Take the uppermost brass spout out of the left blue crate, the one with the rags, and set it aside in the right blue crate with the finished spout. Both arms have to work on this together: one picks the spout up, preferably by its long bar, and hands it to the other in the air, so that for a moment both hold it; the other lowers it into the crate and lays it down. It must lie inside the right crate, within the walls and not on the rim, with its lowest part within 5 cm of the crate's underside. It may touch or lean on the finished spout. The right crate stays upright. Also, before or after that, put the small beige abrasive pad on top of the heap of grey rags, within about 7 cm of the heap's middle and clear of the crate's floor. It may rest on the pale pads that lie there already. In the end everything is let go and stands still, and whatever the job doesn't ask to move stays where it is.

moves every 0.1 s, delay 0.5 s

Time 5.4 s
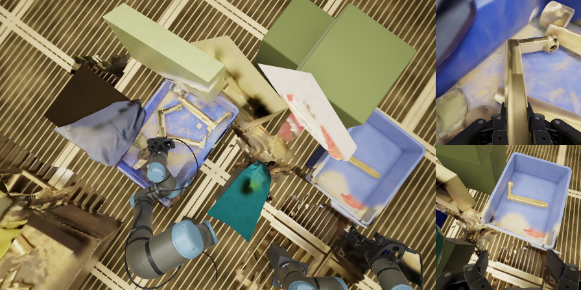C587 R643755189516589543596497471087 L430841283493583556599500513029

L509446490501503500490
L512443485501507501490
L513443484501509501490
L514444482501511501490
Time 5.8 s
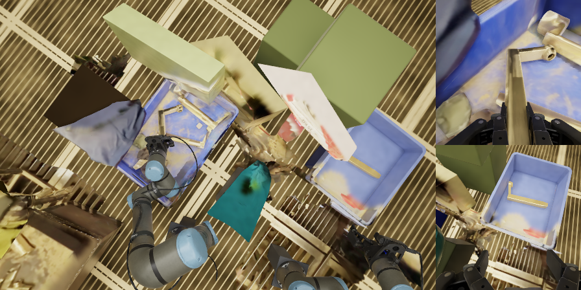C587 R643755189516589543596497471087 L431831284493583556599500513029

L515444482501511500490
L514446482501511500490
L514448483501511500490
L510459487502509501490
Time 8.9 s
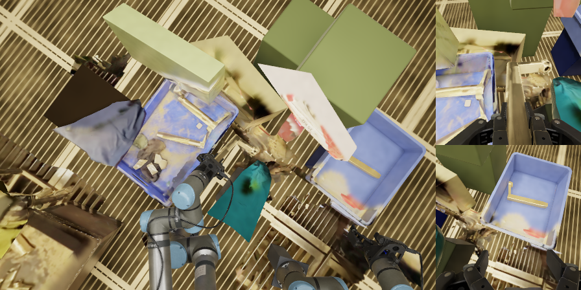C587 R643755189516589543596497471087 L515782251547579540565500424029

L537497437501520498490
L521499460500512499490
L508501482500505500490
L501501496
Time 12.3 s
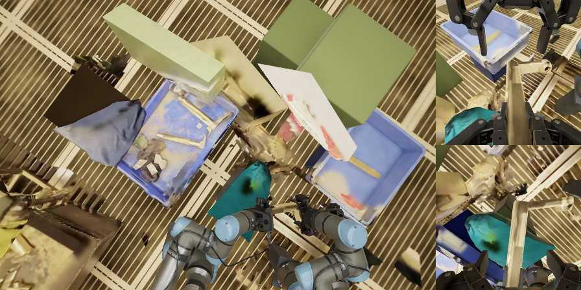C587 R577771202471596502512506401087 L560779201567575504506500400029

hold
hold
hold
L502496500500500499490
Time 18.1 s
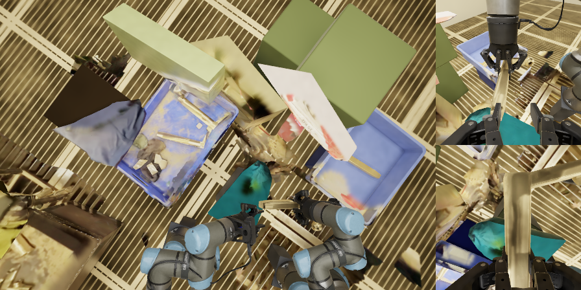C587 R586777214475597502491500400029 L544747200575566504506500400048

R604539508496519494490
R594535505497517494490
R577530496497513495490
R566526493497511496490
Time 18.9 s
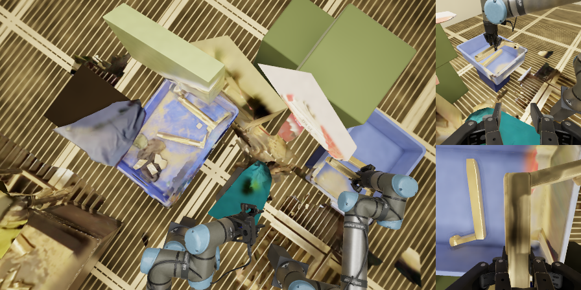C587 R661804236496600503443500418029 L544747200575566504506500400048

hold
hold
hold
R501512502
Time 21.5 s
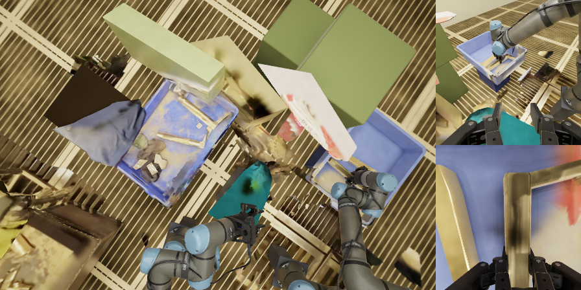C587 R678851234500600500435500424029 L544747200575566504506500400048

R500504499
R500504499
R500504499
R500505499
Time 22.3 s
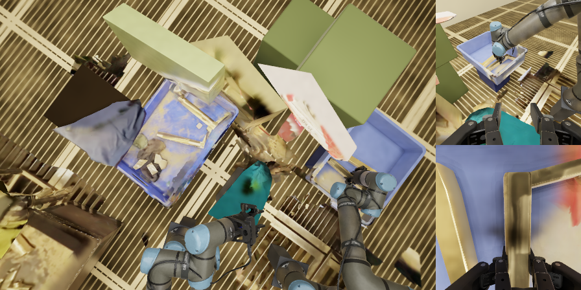C587 R678853234500600500435500424029 L544747200575566504506500400048

R500499500
hold
hold
hold
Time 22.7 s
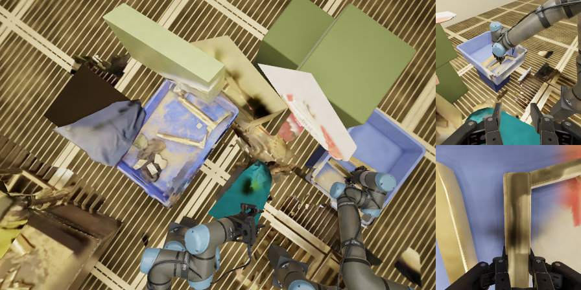C587 R678853234500600501435500424029 L544747200575566504506500400048

hold
R500500500501500500517
R500500500501500500517
R500500500500500500517
R500499499500500500512
hold
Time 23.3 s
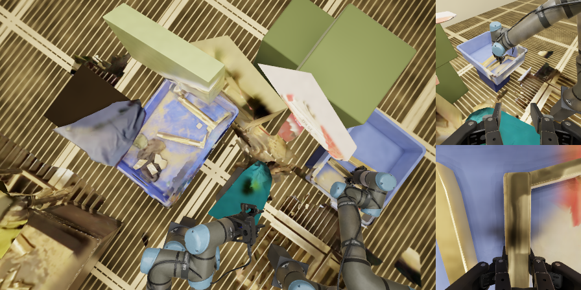C587 R678853234500600500435500424029 L544747200575566504506500400048

hold
R500494500
R500487499
R500470500
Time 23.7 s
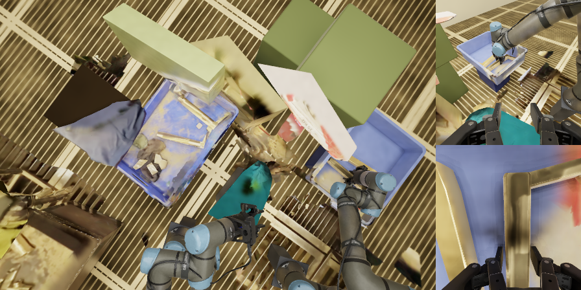C587 R678853234500600500435500424046 L544747200575566504506500400048

R500459500
R500448501
R500445501
R500442501
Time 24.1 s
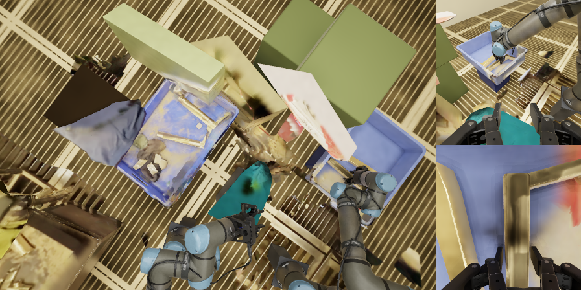C587 R678851234500600501435500424046 L544747200575566504506500400048

R500442500
R500446500
R500449500
R500463501
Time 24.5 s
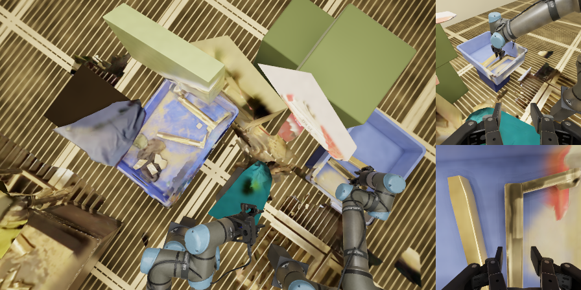C587 R678835234500600501435500424046 L544747200575566504506500400048

R500474501
R500489500
R500495500
hold
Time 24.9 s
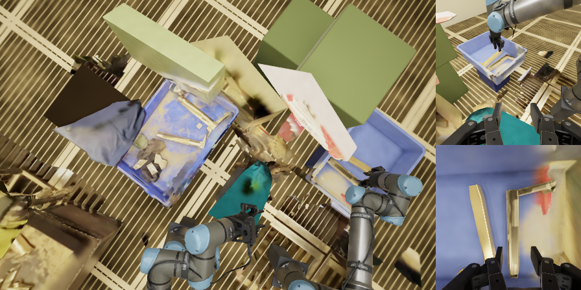C587 R678815233500600501435500424046 L544747200575566504506500400048

hold
hold
L498503507499499501500
L493511526498496503500
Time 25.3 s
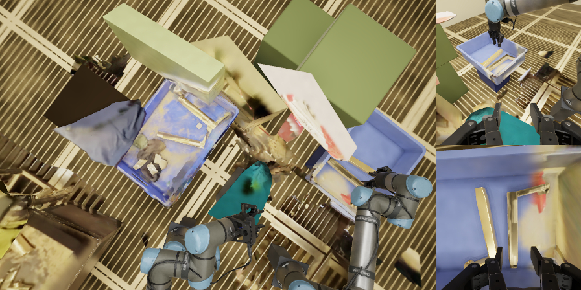C587 R678808234500600501435500424046 L544747200575566504506500400048

L485523554497492506500
L474536580496488509500
L462550600495485512500
L449563612494482514500
L437575617494479515500
L426585614494478515500
L450557571496486510500
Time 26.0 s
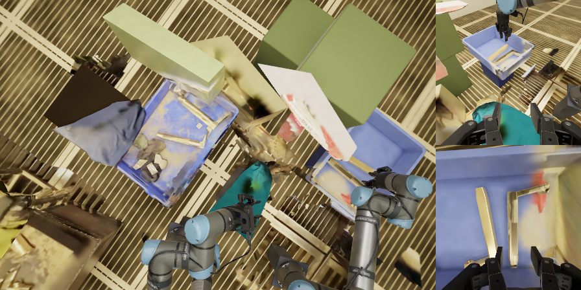C587 R678808234500600501435501424046 L540754216570571508514498401048

L445560564495486509500
L436568565495484511500
L443562556495485509500
L446558544496487509500
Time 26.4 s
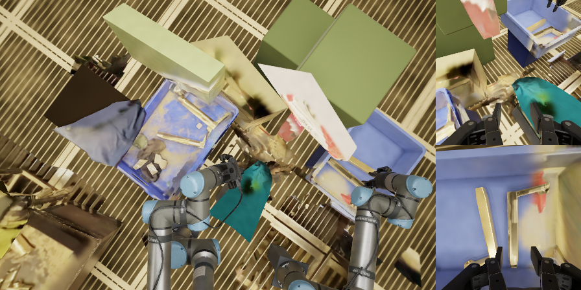C587 R678808234500600501435501424046 L518779258552583518539496408048

L442561540496487508500
L428577546495484510500
L445558530497488508500
L466536517498492505500
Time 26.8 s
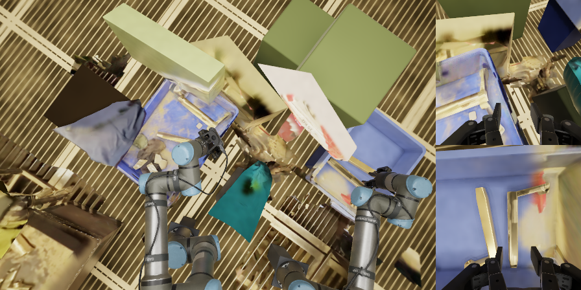C587 R678808234500600501435501424046 L496803281537590521556496417048

L485516507499496502500
L496505502
L499501501
hold
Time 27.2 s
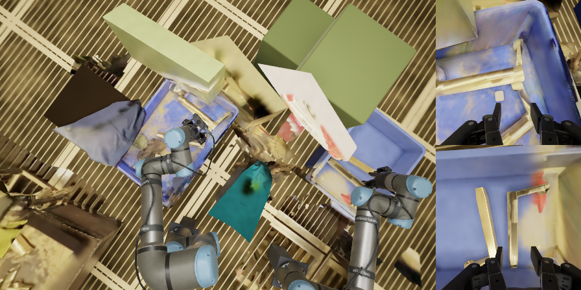C587 R678808234500600501435501424046 L476825294524595522569499427048

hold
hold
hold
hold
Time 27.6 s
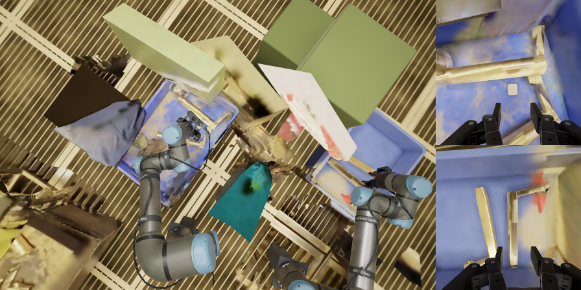C587 R678808234500600501435500424046 L472829296522595522571500430048

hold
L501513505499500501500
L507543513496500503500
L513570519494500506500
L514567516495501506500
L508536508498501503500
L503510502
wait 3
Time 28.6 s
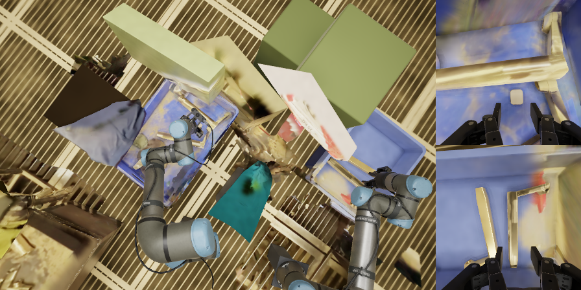C587 R678808234500600501435500424046 L475849301516597516571500430048

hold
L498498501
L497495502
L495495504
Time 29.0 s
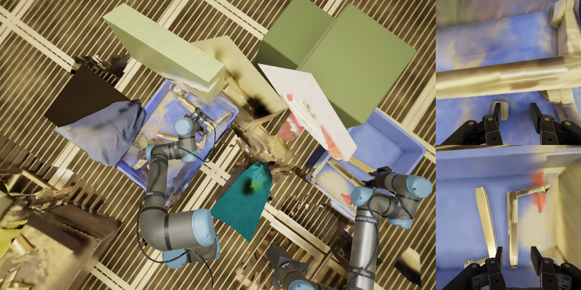C587 R678808234500600501435500424046 L476851302516597516571500429048

L495496505
L495497505
L496499503
L497500503
L497500503
L497500503
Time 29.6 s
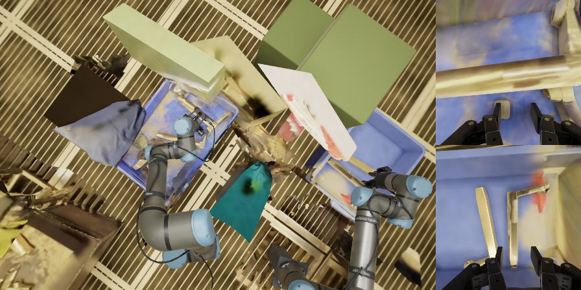C587 R678808234500600501435500424046 L474850302516597516571500429048

L497501502
L498501502
L498501502
L498500503
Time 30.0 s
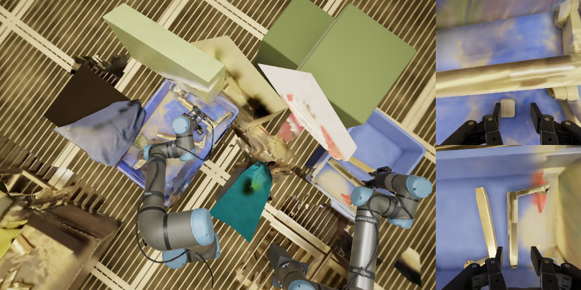C587 R678808234500600501435500424046 L473850303516597516571500429048

L498501502
L498501503
L498501502
L498501502
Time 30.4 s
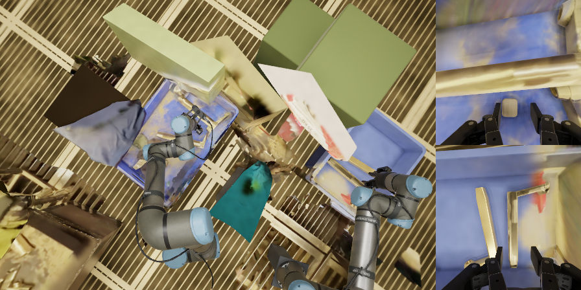C587 R678808234500600501435500424046 L472850304516597516571500429048

L498501501
L498502502
L498502502
L499502502
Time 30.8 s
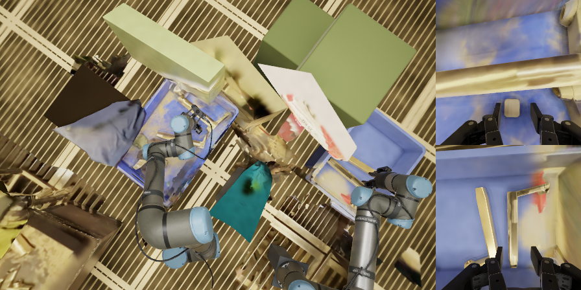C587 R678808234500600501435500424046 L472850305516597516571500429048

L499501502
hold
hold
hold
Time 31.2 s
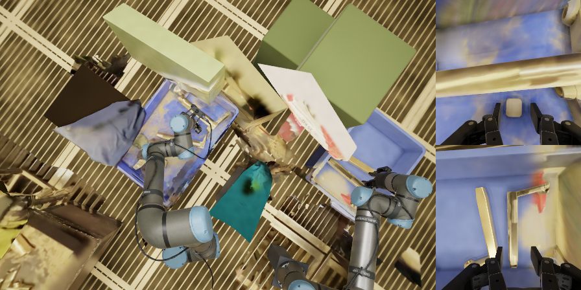C587 R678808234500600501435500424046 L471851305516597516571500429048

hold
L500501500
L500502500
L500503500
L500504499
L500503499
L500503499
L500503499
L500503499
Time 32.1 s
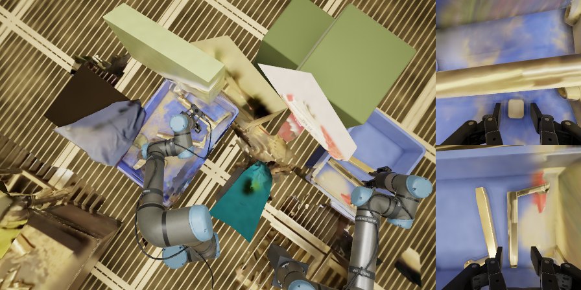C587 R678808234500600501435500424046 L471851306516597516571500429048

L500503499
L500503499
L500503499
L501503499
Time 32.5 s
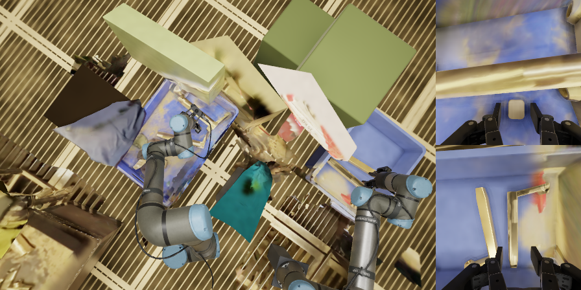C587 R678808234500600501435500424046 L471852306516597516571500429048

L501504498
L501504498
L501503498
L500500500
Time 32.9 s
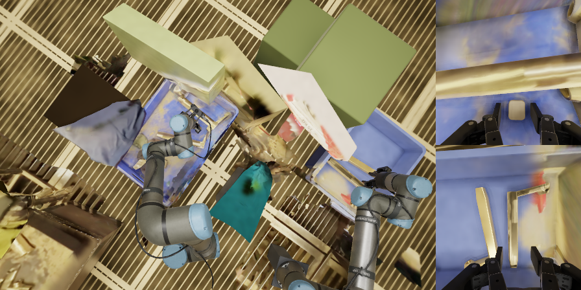C587 R678808234500600501435500424046 L470853306516597516571500429048

hold
hold
hold
L500499500500500500460
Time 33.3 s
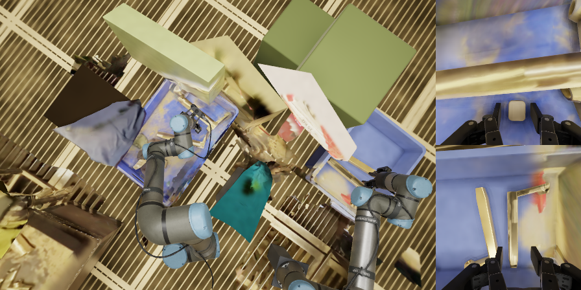C587 R678808234500600501435500424046 L471853306516597517571500429048

L500498500500500500460
L500498500500500500460
L500500499500500500469
L500498499501500500475
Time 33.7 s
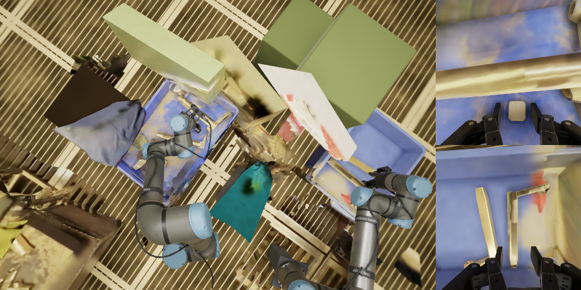C587 R678808234500600501435500424046 L471853306516597516571500429048

L500498499501500500475
L500492498500500500476
L500486500
L494471496
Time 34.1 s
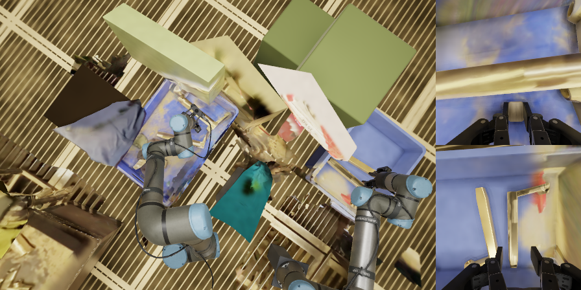C587 R678808234500600501435500424046 L471853306516597516571500429024

L488461492
L475453485
L468454479
L461457474
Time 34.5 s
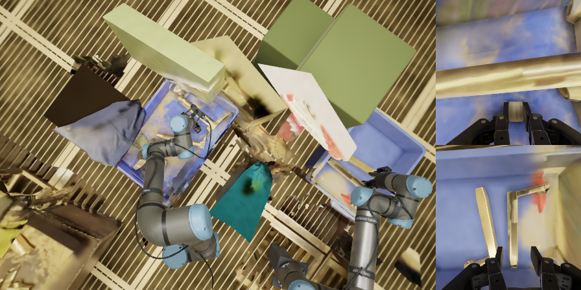C587 R678808234500600501435500424046 L471851305516597516571500429024

L460460473
L467471478
L476479484
L489490492
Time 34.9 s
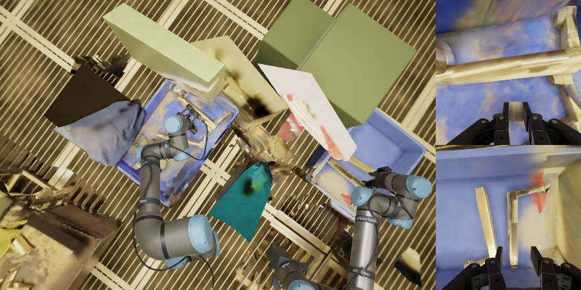C587 R678808234500600501435500424046 L463836301516597516571500429024

L496495496
hold
hold
L486506494500496500490
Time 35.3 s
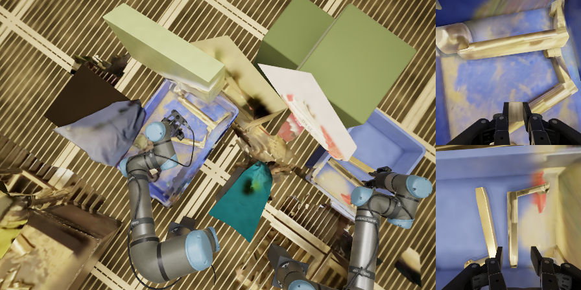C587 R678808234500600501435500424046 L451825293516597516571500429024

L451525480500484500490
L412546458500471500490
L395557437499462500490
L407553430499464500490
L439536445500474500490
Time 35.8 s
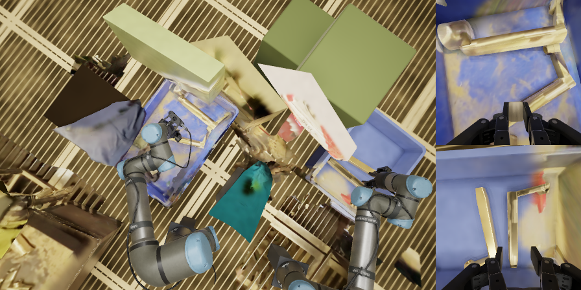C587 R678808234500600501435500424046 L449824291516597517571500430024

L473516473500488500490
L494503493500497500490
hold
hold
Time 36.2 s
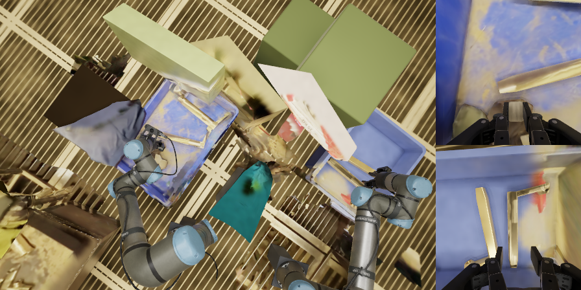C587 R678808234500600501435500424046 L416843272509597521593499464024

hold
L500499500500500501518
L500499500500500501518
L500499500500500500518
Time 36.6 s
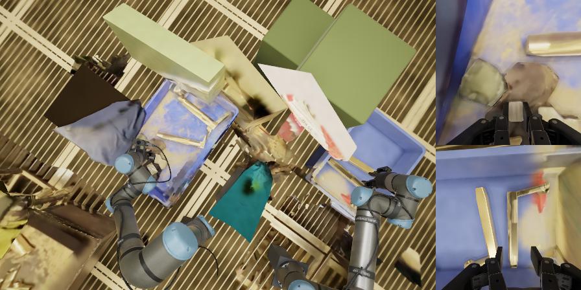C587 R678808234500600501435500424046 L409847265506597521597499474024

L501500500500500500511
L501498500
L500495500
L501488499
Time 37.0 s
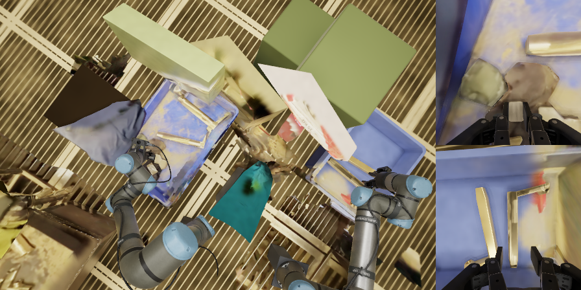C587 R678808234500600501435500424046 L409847265506598521597500474031

L502481499
L504468498
L505459496
L506449495
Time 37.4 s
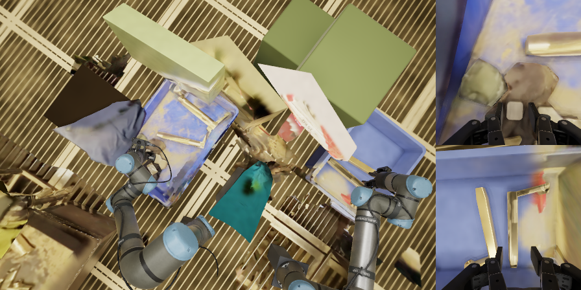C587 R678808234500600501435500424046 L409846265506598521597500474042

L507447495
L507448495
L507452496
L505464497
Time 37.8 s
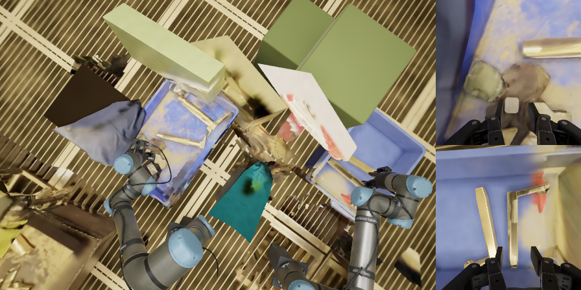C587 R678808234500600501435500424046 L411836264506598521597500474042

L504475498
L501489499
L500495500
hold
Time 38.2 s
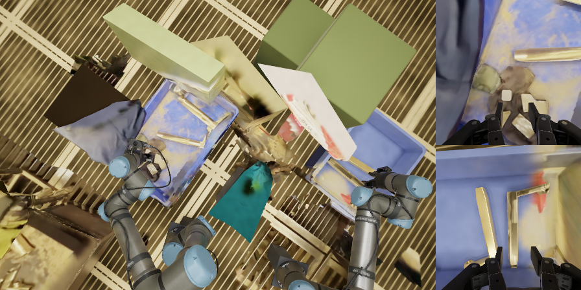C587 R678808234500600501435500424046 L413818262506598521597500474042

hold
hold
hold
hold
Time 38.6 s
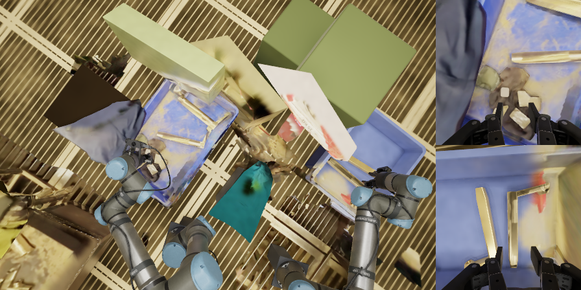C587 R678808234500600501435500424046 L414812261506598521597500474042

hold
hold
hold
hold
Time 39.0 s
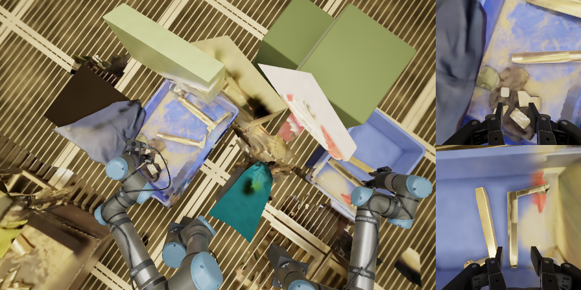C587 R678808234500600501435500424046 L414812261505598521597500474042

hold
hold
hold
hold
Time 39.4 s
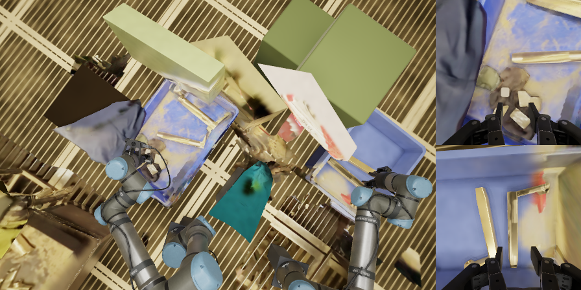C587 R678808234500600501435500424046 L414812261506598521597500474042

done
